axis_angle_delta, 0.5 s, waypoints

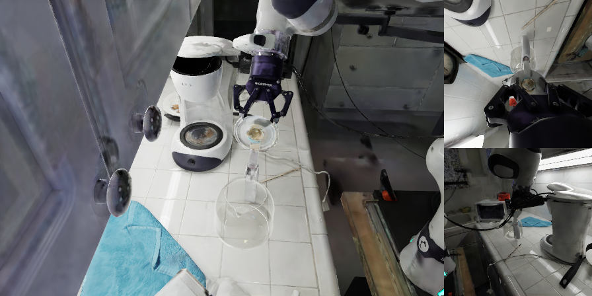R 454 -161 228, 14 64 -76, -98 20 -1, 58. Camera 516 431 681, 3 -75 -66, -100 -3 0

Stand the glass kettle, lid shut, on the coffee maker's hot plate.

position: 0.5 3.6 -1.8; rotation: 0.31 0.29 -0.90 2.4; gripper: 5.7
